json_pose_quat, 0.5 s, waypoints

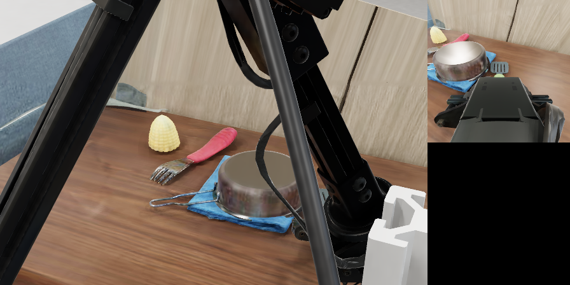R 361 -117 23, 84 41 -35, 43 -90 -1, 22. Camera -159 -219 377, 81 36 -47, 41 -91 0
{"arm": {"position": [0.361, -0.117, 0.023], "rotation": [0.131, -0.802, -0.180, -0.554], "gripper": 0.022}}

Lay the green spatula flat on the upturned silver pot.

{"arm": {"position": [0.365, -0.104, 0.107], "rotation": [0.220, -0.783, 0.024, -0.581], "gripper": 0.000}}
